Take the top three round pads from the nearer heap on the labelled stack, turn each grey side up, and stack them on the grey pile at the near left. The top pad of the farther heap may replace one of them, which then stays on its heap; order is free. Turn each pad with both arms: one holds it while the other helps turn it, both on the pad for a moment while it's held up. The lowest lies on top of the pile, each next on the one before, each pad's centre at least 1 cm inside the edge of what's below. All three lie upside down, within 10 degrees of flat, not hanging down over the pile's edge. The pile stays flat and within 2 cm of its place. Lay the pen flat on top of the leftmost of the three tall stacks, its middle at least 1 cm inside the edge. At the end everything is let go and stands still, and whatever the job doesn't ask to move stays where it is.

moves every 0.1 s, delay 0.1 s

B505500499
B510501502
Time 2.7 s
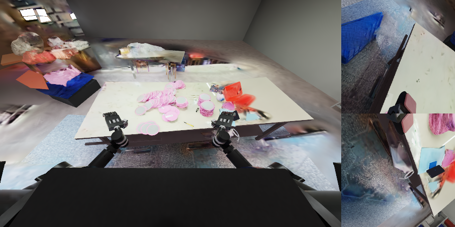C550 R624700375485562577599505515117e622656256 L375700374518561577598492484122e378656257 E500548

B515501504
B519502505
B520502506
B521502507
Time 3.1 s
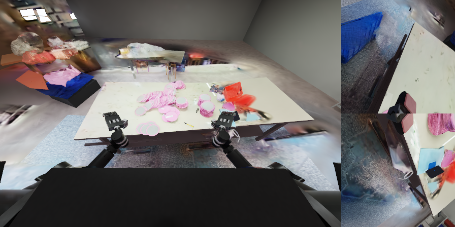C549 R628696376485562577599505515117e626652257 L379696376518561577598492484122e382652258 E500548

B521503507
B521504508
B522504508
B522504508
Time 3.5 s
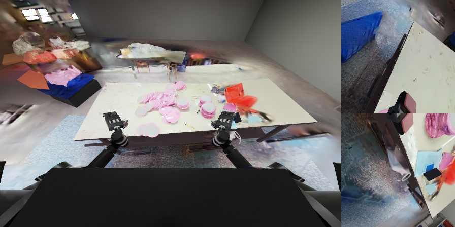C550 R624697379485562577599505516117e623653260 L374697377517561577598492484122e379654259 E500548

B522504508
B522504508
B521504508
B521504508
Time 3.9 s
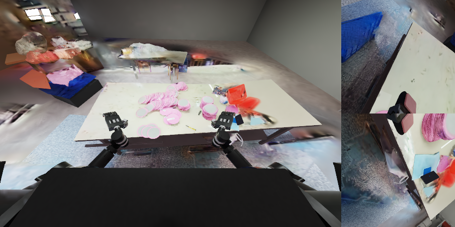C550 R626697381484562577599505516117e625653261 L376697377517561577599492485122e381654260 E500548

B521504508
B521504508
B522504509
B522504509
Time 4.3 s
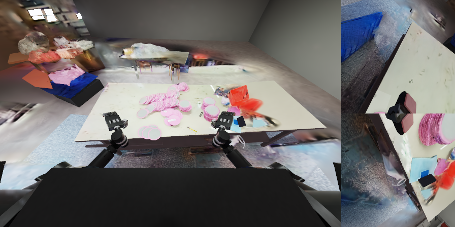C550 R622699380485562577599505516117e621656261 L373699378517561577598492484122e377656260 E500548

B522504508
B522504508
B522504508
B521504508
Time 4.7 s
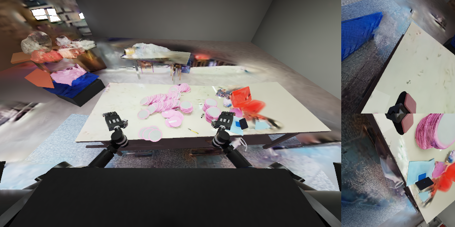C550 R624695380485562577599505516117e622651261 L374694379517561577598492484122e378651261 E500548

B521505508
B521505508
B521504508
B522504508
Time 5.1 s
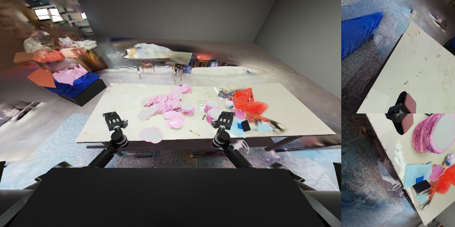C550 R624695379485562577599505516117e623651259 L375695376517561577598492485122e379652259 E500548

B522504508
B522504508
B522504508
B522504508
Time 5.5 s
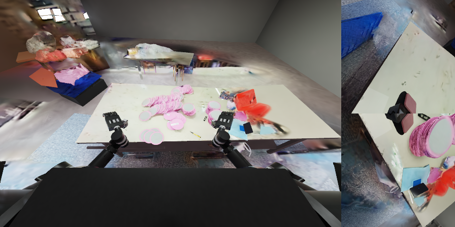C550 R624697381484562577598505517117e624653262 L374696377516561578599492485122e379653259 E500548

B522504508
B521504508
B521504508
B521504508
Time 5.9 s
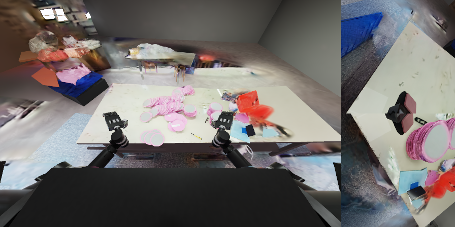C550 R623699377485562577599505516117e622655257 L374698375517561577598492484122e378655257 E500548

B521504509
B522504509
B522504508
B522504508
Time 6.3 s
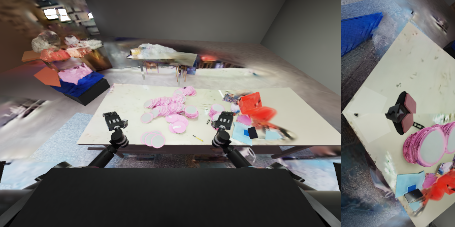C549 R621694382485562577599505515117e619650262 L372694381518561577598492484122e375650263 E500548

B522504508
B522504508
B522504508
B522504508
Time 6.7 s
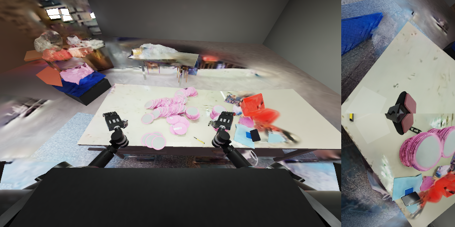C550 R625698381484562577599505516117e624654261 L375697378517561577599492485122e380654260 E500548

B522504508
B521504508
B521504508
B521504508
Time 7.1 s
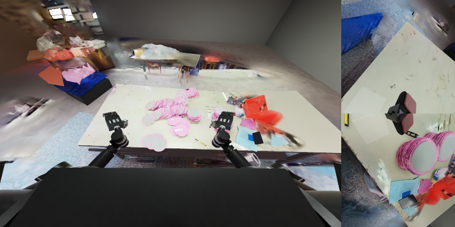C550 R623695381484562577599505516117e623651261 L374694378517561577598492485122e379651260 E500548

B522504509
B522504508
B522504508
B522504508
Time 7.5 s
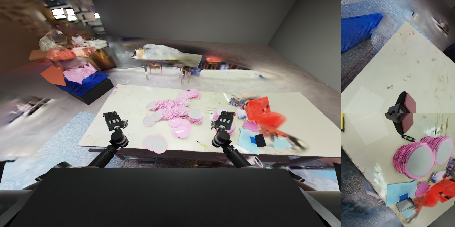C550 R622698381484562577599505516117e621654261 L373697378517561577599492485122e377654261 E500548

B522504508
B522504508
B522504508
B522504508
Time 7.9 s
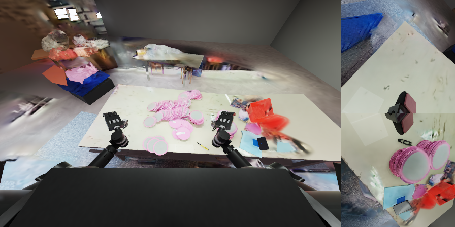C550 R624698380483562576598505517117e625654261 L375697374516561578599492486122e381654257 E500548

B522504508
B521504509
B521504509
B521504508
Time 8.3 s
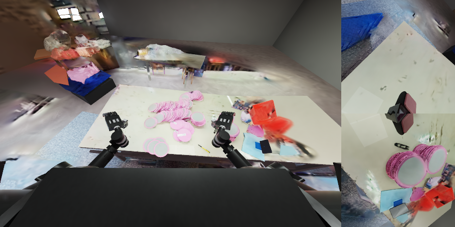C549 R629696378485562577599505515117e627652259 L380696378518561577598492484122e383653260 E500548

B522504508
B522504508
B522504508
B522504508
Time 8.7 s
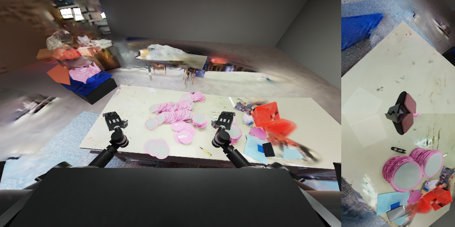C550 R622699376485562577599505515117e620655257 L372699375518561577598492484122e376655258 E500548

B522504508
B522504508
B522504508
B522504508
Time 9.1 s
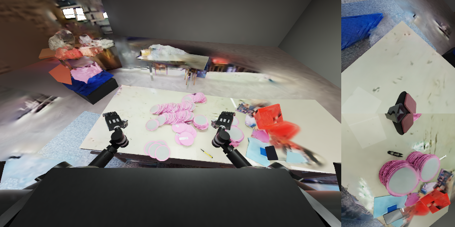C550 R621701381484562577599505516117e621657261 L372701378517561577599492485122e377657260 E500548

B522504508
B522504508
B522504509
B522504508
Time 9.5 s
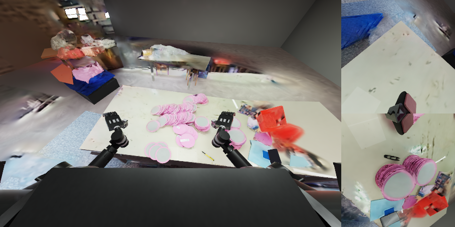C550 R621697382484562577599505516117e620653262 L372697379517561577598492485122e376654261 E500548

B522504508
B522504508
B517503506
B512503505
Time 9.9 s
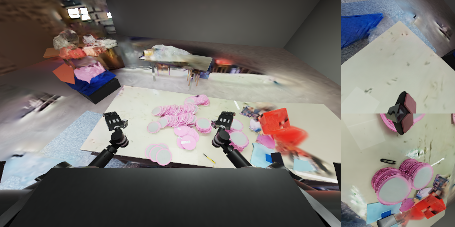C549 R622698380485562577599505516117e621654260 L373698378517561577598492484122e377654260 E500548

B507502503
hold
hold
hold
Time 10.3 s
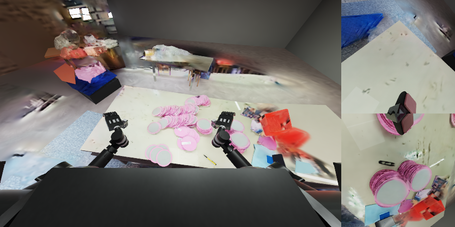C550 R625698378484562577599505516117e624654258 L375697375517561577599492485122e380654257 E500548

hold
R496500504501497499460 L500504504498497495460
R492500508501495499460 L500508507496495490460
R494500507500496499495 L500505506497496491482
R493499507501496499493 L500505506497495491478
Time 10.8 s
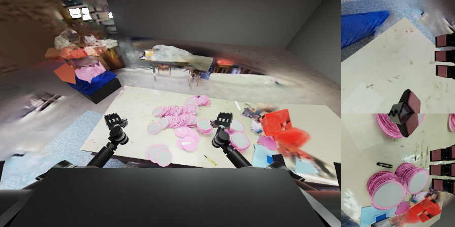C550 R622698380481562576598504521073e625654259 L375700376519562576598483490070e382653260 E500548

R490499508501495499500 L500508508496494490500
R493499506501496498500 L501506507497496492500
R493499506501496498500 L500505507497496491500
R490499507500495499500 L500507508496494489500
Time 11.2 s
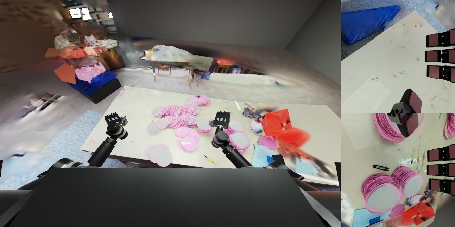C550 R619698383477561576596501528071e625654260 L375703379522563574595469498060e384651265 E500548

R492499506501496499500 L500505507497495492500
R492499506501495499500 L500506507497496492500
R490499507500494499500 L500508508496495489500
R493499505501496499500 L500505506497495491500
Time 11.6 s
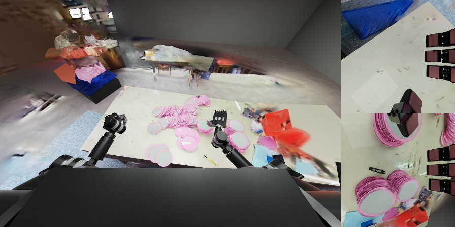C550 R614697386472561574593500536071e626653261 L375707382527564572588453509060e385648272 E500548

R492499505501496499500 L500505506497495492500
R489499506500495498500 L500508508495495490500
R491499505500496499500 L500505507497496492500
R491499504501495499500 L500505507497495491500
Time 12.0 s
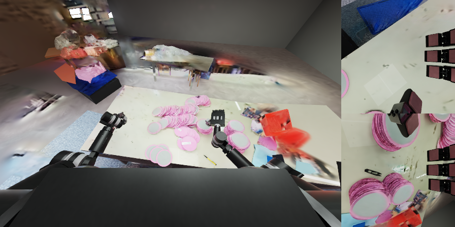C550 R610697388468561573591498541071e627653262 L375709385530564570581444517060e386645278 E500548

R489498505501494499500 L500508508495494489500
R492499504500496499500 L500505507497496492500
R491499504500496499500 L500505507497496492500
R488499504500495499500 L499508507496494489500
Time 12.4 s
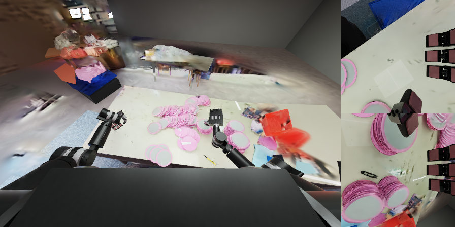C550 R605696390463561570587496549071e628652263 L376713388534564569570434527061e385640286 E500548

R491499503501496499500 L499505507497495491500
R491499503501495499500 L500505507497496492500
R489499504500494499500 L500507508496495490500
R491499503500496499500 L499506507497495492500
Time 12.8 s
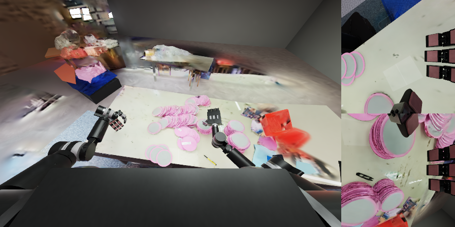C550 R601696392458561568583494556071e629652264 L376716391538562568557426536061e384632294 E500548

R491499502500496499500 L500505507497495491500
R488499502500495499500 L500507508495495489500
R491499502500496499500 L499504507497495492500
R490498502500495499500 L500499509498495492500
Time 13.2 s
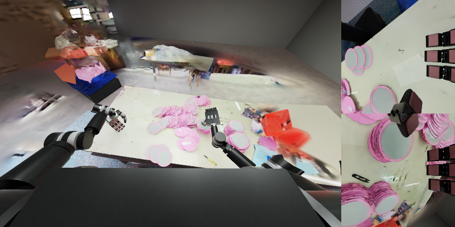C550 R596695393455561565579493561071e630653264 L376719394541560568543421544061e382621305 E500548

R488498502500494499500 L500502507496495490500
R491499501500496499500 L499494510497496492500e493483522
R492502501500497500500 L498498506497496493500
R491502501500496500500 L499499502497496492500
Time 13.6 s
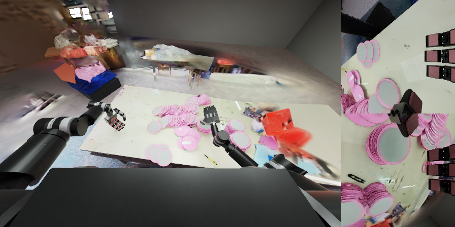C550 R591690395452562562575492566071e630651266 L375715399545559567531419550061e377607317 E500548

R492501501501496500500 L499499501497496493500
R493501501500497500500 L500498502498496494500
R494502500500497499500 L500499502498497494500
R494499500 L499498500497497495500
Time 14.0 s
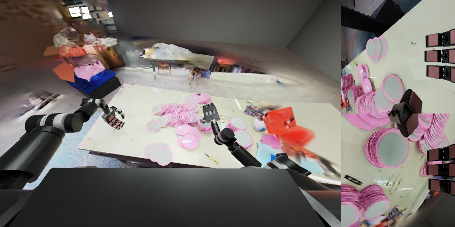C550 R582680393450563559571491570071e627649264 L370704399548556567519419555060e368600318 E500548

R495501500500498500500 L499500501498497496500
R495499500500497500500 L499499501498498496500
R496502501 L499500501499498496500
R496500500500498500500 L499499500498498497500
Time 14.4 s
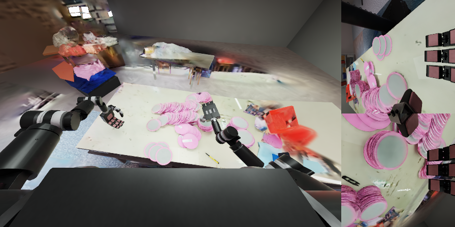C549 R587675398448563558569491572070e636647270 L376698403549555568512419557060e373597324 E500548

R497500500e506506503 L499499501498499497500
R498501501500499500500 L499501502499499497500
R497500500 L498500501e494500500
R497500500500499500500 L500499500499499498500e493499499
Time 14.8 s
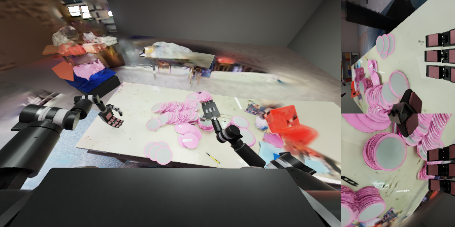C550 R584672397446563556567491574070e638646271 L375695399549554568507420559060e373596321 E500548

R497500500500498500500 L500499500499499497500e492502501
R498502500e504505502 L500501501500499498500e494503499
R498500500500499499500 L500500500499499498500
R498500500
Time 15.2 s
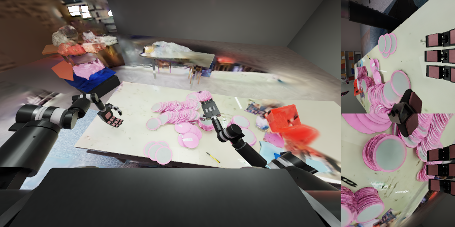C550 R579672395446564555565491575070e636648270 L372694398550553568503421561060e368597320 E500548

R498501500e502504501 L499501501500499498500
R498500499500499500500 L500499500499498498500
R498500500
R498500500500499500500 L500499501499500498500
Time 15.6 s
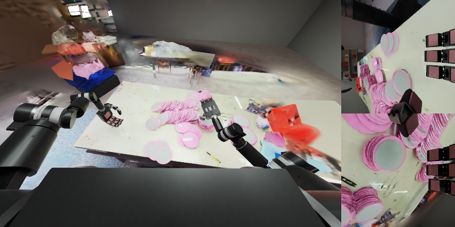C550 R580669394445563554564490576070e638646270 L373691397550553569500421561060e369595320 E500548

R498500500e505507504 L500499501499499497500
R498502500500499500500
R498500500 L499500500499499498500
Re503506503
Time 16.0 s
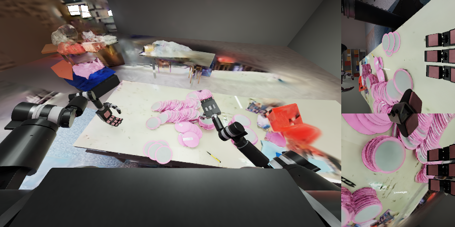C550 R581665396445564554563491577070e641643273 L375686400551552568498421562060e370592322 E500548

hold
hold
hold
hold
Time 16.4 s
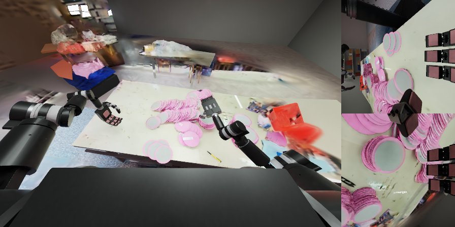C550 R581663396444564553563490577070e642644275 L375686399551552569496422562060e370592322 E500548

L500499501e500501500
L499500504501499500500e498504498
L498501508503499500500e495509496
L498501511505499499500e491514493
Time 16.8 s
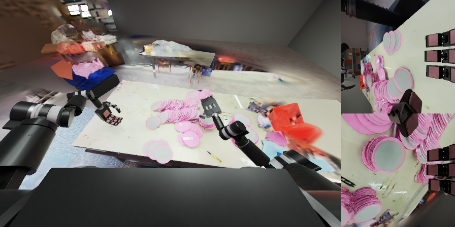C550 R581664396444564553563490577070e642644274 L375685401550551570496421561060e369593321 E500548

L497501512506498499500e488518490
L496502512507498499500e485521487
L498501511508499498500e485522485
L501499510509499498500e484524482
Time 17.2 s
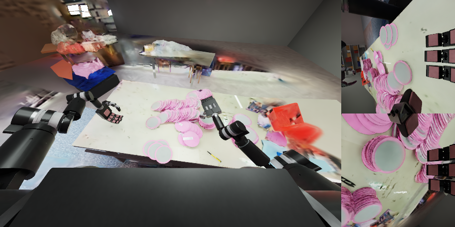C550 R581664396444564553563490577070e642644274 L374685406549542576492415552060e364601317 E500548

L504499507509500498500e483527479
L508497502509500497500e482528477
L512496496509501496500e481529473
L517496490509503495500e480528470
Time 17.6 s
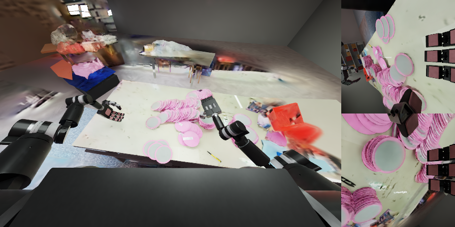C550 R581664396444564553563490577070e642644274 L377683409550528582488408538060e356612307 E500548

L521496483508503495500e479526468
L527496474507504494500e479524466
L532495466505506494500e479522465
L535495459504507494500e480519464
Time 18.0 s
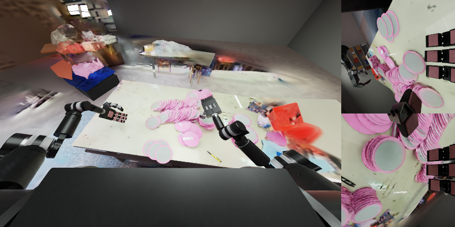C550 R581664396444564553563490577070e642644274 L389679399557511581480406527060e346624291 E500548

L538496452503507493500e480517462
L541496445501507492500e481514463
L541496439500508492500e482511463
L540495435499509493500e483509465
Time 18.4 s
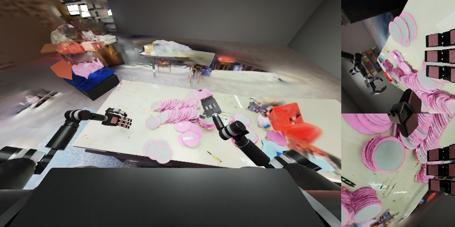C550 R581664396444564553563490577070e642644275 L407676377566501575472408526060e338630276 E500548

L538495434498509493500e485506467
L537495434497509493500e486504469
L533495436496508494500e488502473
L527494442496507494500e489501476
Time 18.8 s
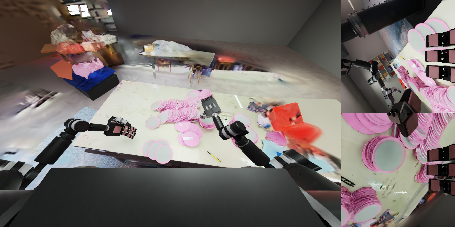C550 R581664396444564553563490577070e642644275 L423672349575496566466412533060e332632263 E500549

L524494447496506495500e491500479
L518496457496505496500e493500484
L513497468497504497500e495500489
L507499482e497500494
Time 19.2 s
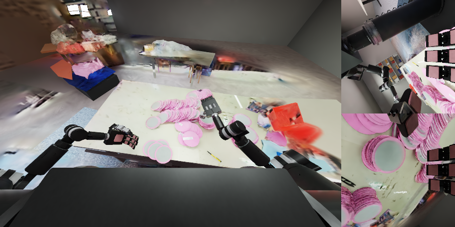C550 R581664396444564553563490577070e642644275 L430670333579494561463416539060e329632256 E500549

L503500492e499500498
L501501497
L501501498
L501501497
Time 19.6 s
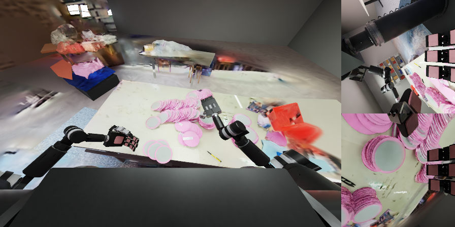C550 R581664396444564553563490577070e642644274 L431670329579494561463416540060e328632254 E500549

L501501497
L501501498
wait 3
R498500500500499500500e502500500
R494497501502497501500e501501499
R489494503504495501500e499502496
R484494503505492501500e497504495
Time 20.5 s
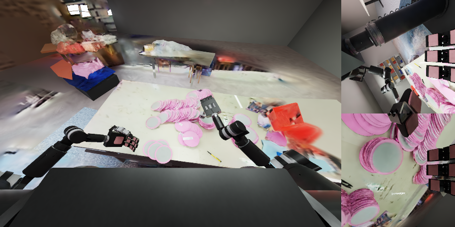C550 R578662396442562553560489579071e642644274 L431670329579494561463417541060e328632254 E500549

R479494501506490501500e496505493
R475496498506489501500e495505492
R470499494505486501500e495506492
R468504489504484499500e495506490
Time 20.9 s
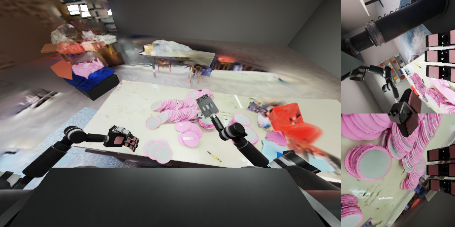C550 R566659396430555545543482588071e640646271 L431670329579494561463417541060e328632254 E500549

R468510484502483498500e494506489
R468518479500482496500e493507489
R470526473498482495500e493506488
R473533468495482495500e492507487
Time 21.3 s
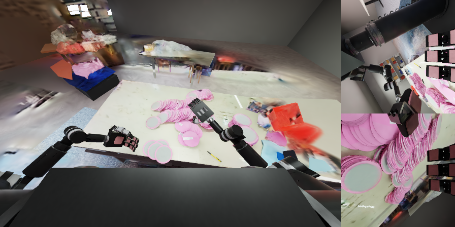C550 R551667386423559524516480597071e637648266 L431670329579494561463417541060e328632254 E500549

R478539464493482493500e493506488
R483543461491484493500e494505489
R489546459490485492500e494505489
R495545459489486492500e495504490
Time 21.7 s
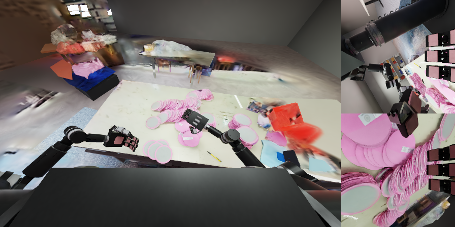C550 R543683371426567499490491599071e635651262 L431670329579494561463417541060e328632254 E500549

R500541461490488492500e495504491
R503537465490490492500e496503492
R504530470491493494500e496503494
R504521478494495496500e498502494
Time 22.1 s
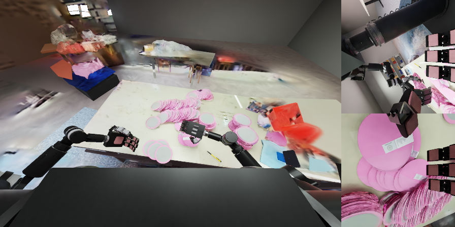C550 R543700354437573475473510596071e633652258 L431670329579494561463417541060e328632254 E500549

R503513488496497497500e499501497
R501504496e499501499
hold
hold
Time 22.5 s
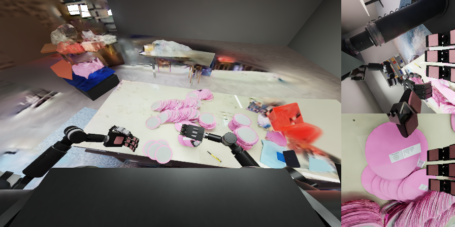C550 R544705349441574469470515594071e632652257 L431670329579494561463417541060e328632254 E500549

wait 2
R507505505e501499503
R523515518499500498500e504495515
R541520532498500497500e508490528
R551515541e510486536
